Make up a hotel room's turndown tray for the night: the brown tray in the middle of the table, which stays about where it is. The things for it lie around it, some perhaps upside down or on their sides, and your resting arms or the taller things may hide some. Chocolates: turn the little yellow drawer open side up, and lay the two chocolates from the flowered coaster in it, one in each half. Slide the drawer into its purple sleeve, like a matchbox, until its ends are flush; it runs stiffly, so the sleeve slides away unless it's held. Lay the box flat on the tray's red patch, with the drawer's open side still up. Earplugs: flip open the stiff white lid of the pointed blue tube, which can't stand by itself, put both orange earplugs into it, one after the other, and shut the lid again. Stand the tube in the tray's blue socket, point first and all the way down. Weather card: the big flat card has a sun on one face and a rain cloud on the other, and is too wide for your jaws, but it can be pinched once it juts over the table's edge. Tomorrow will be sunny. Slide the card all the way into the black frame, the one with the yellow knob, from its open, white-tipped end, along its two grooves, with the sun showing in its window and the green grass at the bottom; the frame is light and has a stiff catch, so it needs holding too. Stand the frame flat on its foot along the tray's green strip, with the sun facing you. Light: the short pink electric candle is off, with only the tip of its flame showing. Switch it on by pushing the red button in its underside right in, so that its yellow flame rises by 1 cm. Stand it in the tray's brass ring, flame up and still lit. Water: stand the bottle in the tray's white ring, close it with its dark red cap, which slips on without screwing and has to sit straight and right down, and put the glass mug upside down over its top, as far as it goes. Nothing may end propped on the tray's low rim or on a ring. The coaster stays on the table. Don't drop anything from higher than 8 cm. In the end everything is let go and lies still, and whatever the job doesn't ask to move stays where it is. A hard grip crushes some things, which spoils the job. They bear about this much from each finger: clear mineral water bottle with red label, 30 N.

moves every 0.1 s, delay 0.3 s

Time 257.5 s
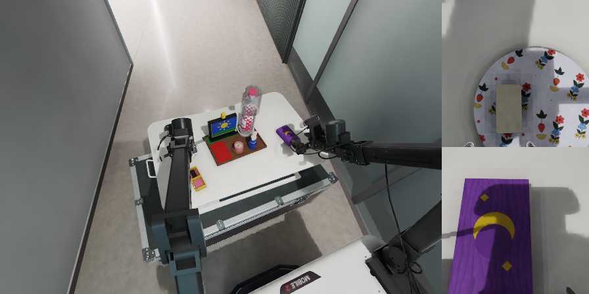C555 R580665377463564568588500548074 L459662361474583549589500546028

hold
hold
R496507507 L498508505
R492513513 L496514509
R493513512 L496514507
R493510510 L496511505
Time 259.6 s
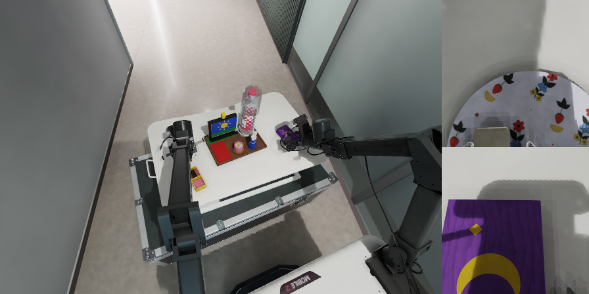C555 R575673386462564567587501549074 L457672368474583550589500546028

hold
hold
hold
hold
hold
hold
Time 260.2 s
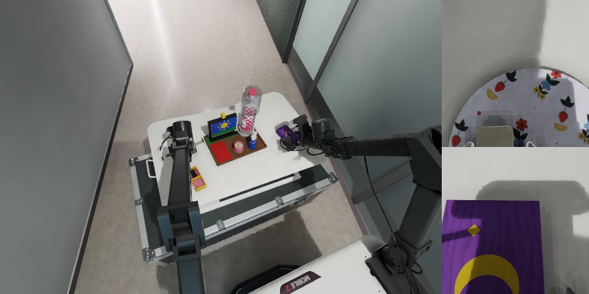C555 R575673386462564567588501548074 L457672367474583549589500546028

R500501499500500499460 L500499500501500500471
R500501500500500499460 L500499501501500500471
R500501500500500500460 L499498501501500500482
R500500500500500500460 L499498501501500500482
R500500500500500500460 L499499501500500500482
R500500499500500500460
R500493499 L504485499
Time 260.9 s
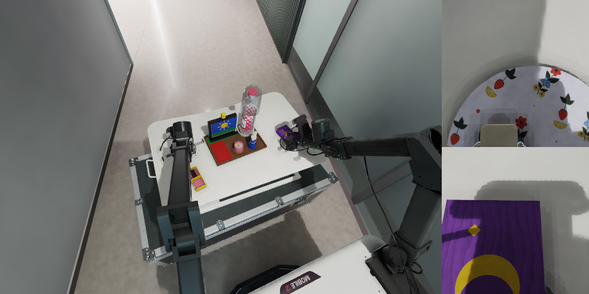C555 R575673386463564567588500548053 L457672367475583549589500546018

R500485499 L507475495
R500482499 L511472484498500499490
R499480501 L515474474497500498490
R500483500 L518481469495499498490
R500488500 L512491480496499498490
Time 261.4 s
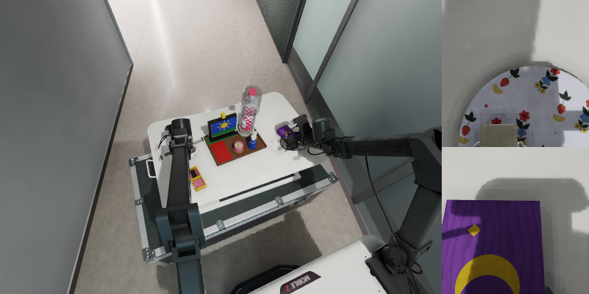C555 R575671386463565567588501548053 L458667366475584549589500546018

R499492501 L512496479496499498490
R499495501 L515499471495499498490
R500495501 L518497466495498498490
R499495501 L514495479
R499495501 L512502479498499498490
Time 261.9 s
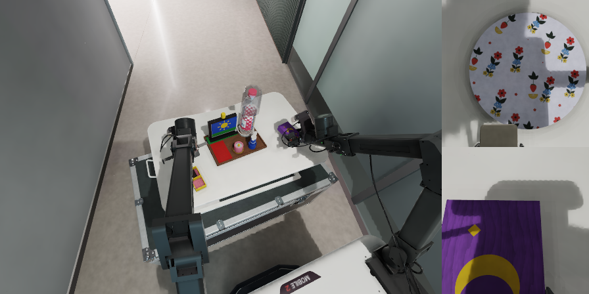C555 R575667386463565567588501548053 L464660354477587543589501546018

R500495501 L513508474496498498490
R500497500 L514507473496498498490
L514505479497499498490
L507502489
L505503492
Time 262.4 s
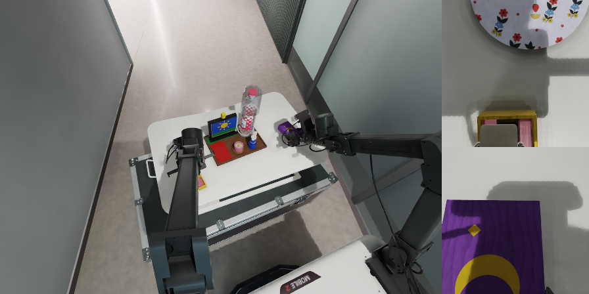C555 R575666386463564567588501548053 L471661340480591537588501547018

L506506491499499499490
L507506490
L506505492499499499490
L505503494
L504503494499500499490
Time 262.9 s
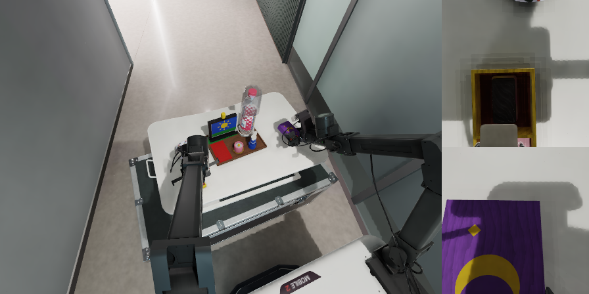C555 R575666386463564567588500548053 L475663334481592534588501547018

L504503494
L505504494
L505503495499500499490
L503502498
L502501499
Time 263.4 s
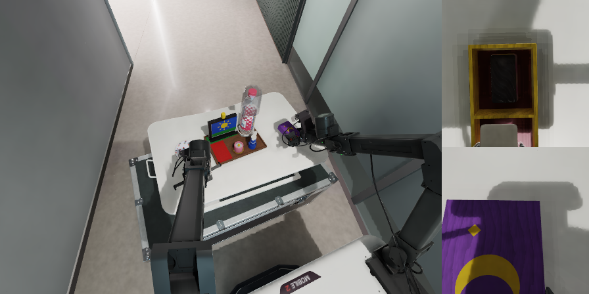C555 R575666386463564567588501548053 L476665331482593533588501547018

hold
hold
hold
hold
hold
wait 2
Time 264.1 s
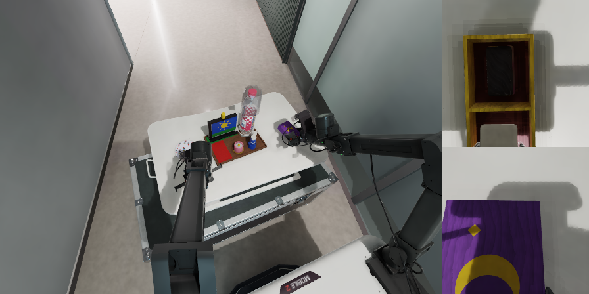C555 R575666386463564567588500548053 L477665330482593533588500547018

hold
L498505500
L497509500500499500490
L496511500
L497511500
L498511501
L499509501
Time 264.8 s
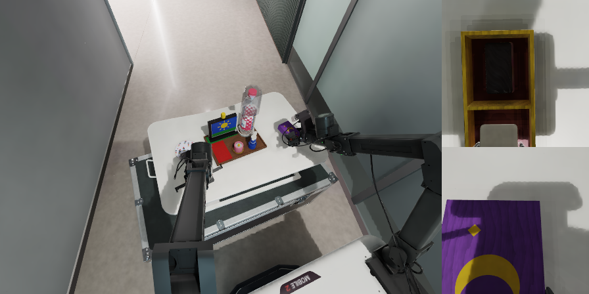C555 R575666386463564567588500548053 L478667330483593532588500547018

L499509501
L499509500
L498509500
L498506500
L499504501
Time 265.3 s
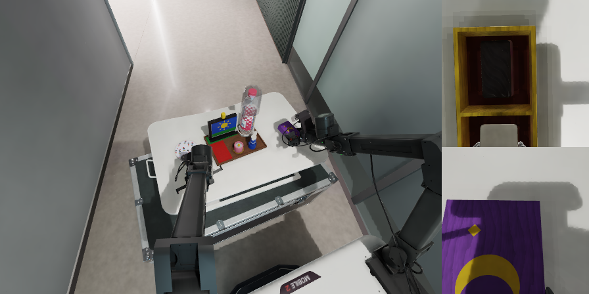C555 R575666386463564567588500548053 L478670330483593533588500547018

L499503501
L498503500
L498503500
L499503501
L499502500
hold
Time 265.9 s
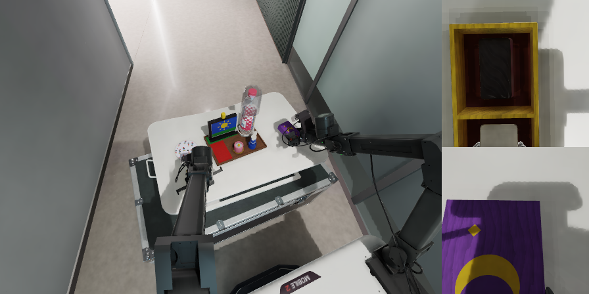C555 R575666386463564567588500548053 L478671330483593533588500547018

hold
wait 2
L500500500500500501514
L500500500500500501506
hold
hold
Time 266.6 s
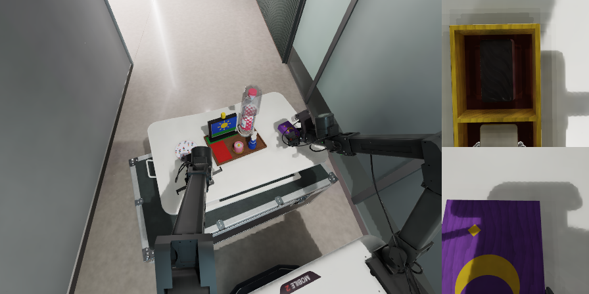C555 R575666386463564567588500548053 L477672330483593532588500548019

hold
hold
hold
L500491500
L500481499
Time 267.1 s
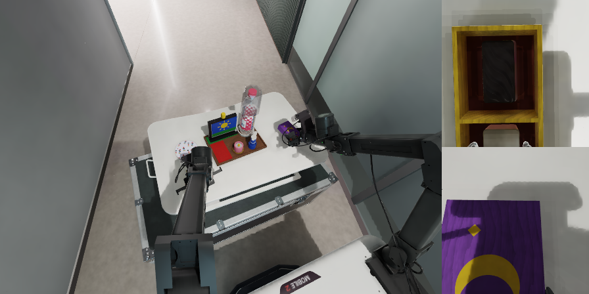C555 R575666386463564567588500548053 L477672330482593532588500548024

L503478496505500502537
L506479492510500505537
L509488490515500508524
L510494490518500509506
L506494497514500506500
L504492500513499505500
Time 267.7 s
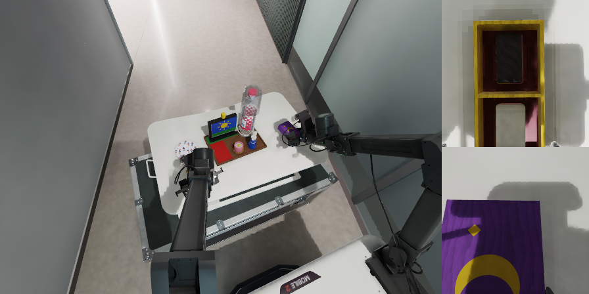C555 R575666386463564567588500548053 L478666326478590538588502548058

L504493498513499505500
L505495495512499506500
L504495499510500504500
L503494500510500503500
L503494498510500504500
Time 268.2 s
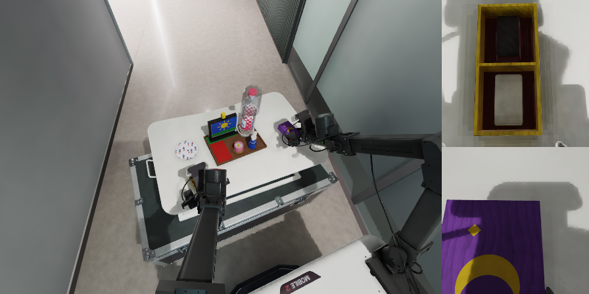C555 R575666386463564567588500548053 L481666322469578554588502548061

L504494497510500504500
L504494498510500504500
L503494500507500503500
L502494502504500501500
L500495503
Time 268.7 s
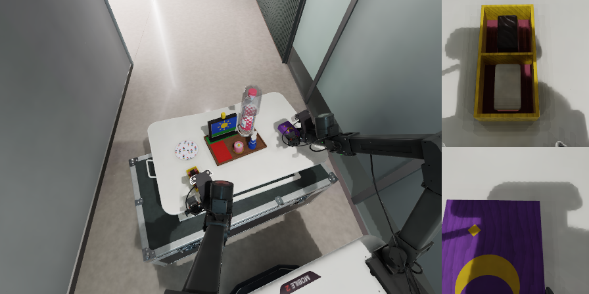C555 R575666386463564567588500548053 L483666319464568564588501548061

L500497502
L500497502
L500497502
L501498501
L501498501
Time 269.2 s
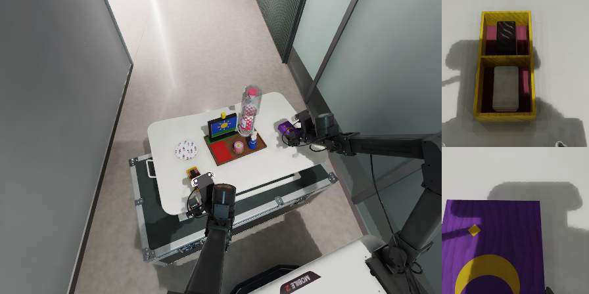C555 R575666386463564567588500548053 L483665319463565566588500548061

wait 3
L495506508
L490511514
L492512512
L495511511
L496510511
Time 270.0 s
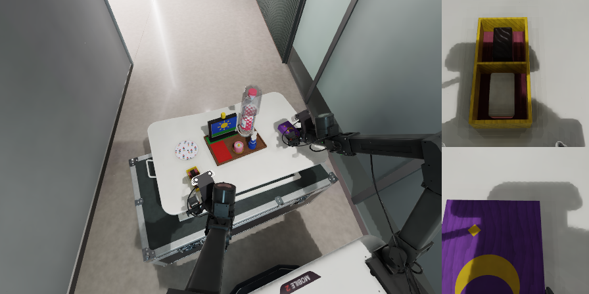C555 R575666386463564567588500548053 L482665321463564567588500548061

L497510510
L498509508
L498508507
L500506504
L499505504
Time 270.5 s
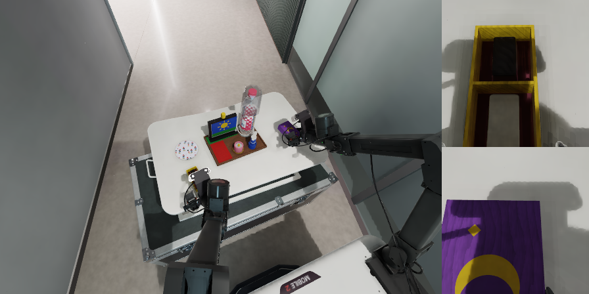C555 R575666386463564567588500548053 L479670326463564567588500548061

L499506505
L498508506
L499507504
L500504502
L501502501
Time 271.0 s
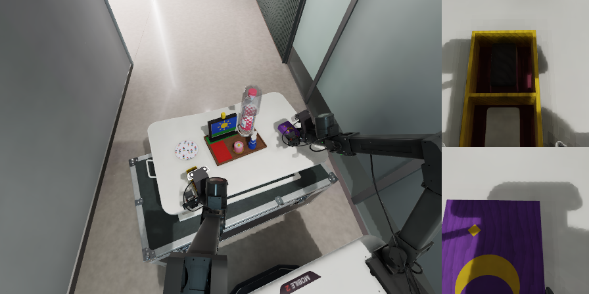C555 R575666386463564567588500548053 L478672328463564567588500548061

L501503501
L501503501
L501502500
hold
hold
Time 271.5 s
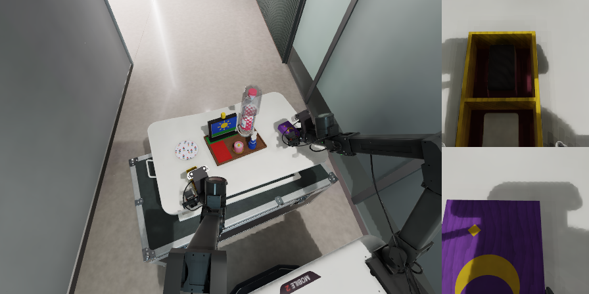C555 R575666386463564567588500548053 L478673329463564567588500548061

R496497494500494500490 L500501500500500501460
R493495488500487500490 L500501500500500501460
R489494483500481500490 L500500500500499500460
R488495480500479499490 L499500499500499500460
R488496479499478499490 L499500499500499501460
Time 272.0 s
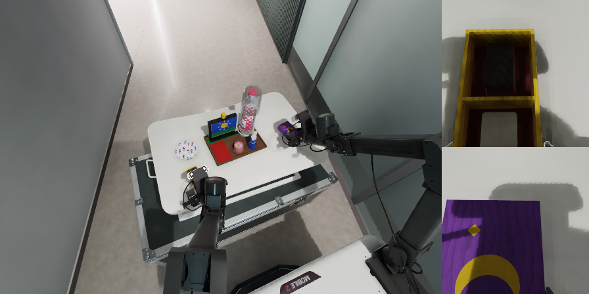C555 R574665385460564566586500551053 L478673329463564567588500548045

R488496478499478499490 L499500499500499501460
R488495478499478499490
R488493478500478500490
R488493478500478500490 L502487500500502499490
R488494478499478500490 L504473500500504499490
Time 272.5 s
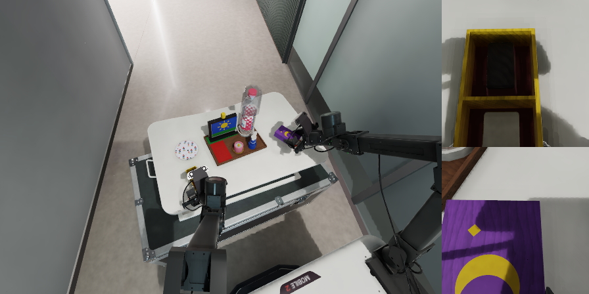C555 R569662377442564550566500575053 L478673329463564567588501548043

R488493478499477500490 L512473502503512499490
R488493477499477500490 L518482503505518499490
R488496475499477500490 L522492502504522499490
R488498474498477500490 L521491504506523499490
R488498473497477500490 L522489505507523499490
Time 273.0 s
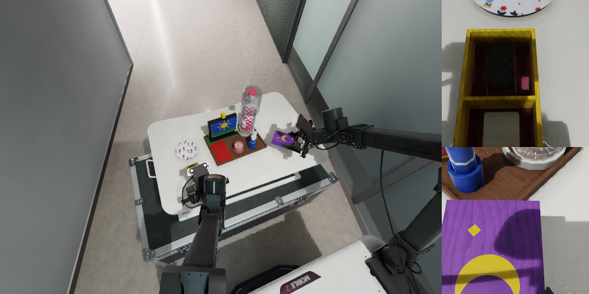C555 R564658368429564530537499593053 L480666328469563571591499541043

R488496473497477500490 L522489504507523499490
R489496473497478500490 L523489504507524499490
R489496473497478501490 L523489504508524499490
R490496473497477501490 L524489503508524499490
R490495473497477501490 L524489502507524499490
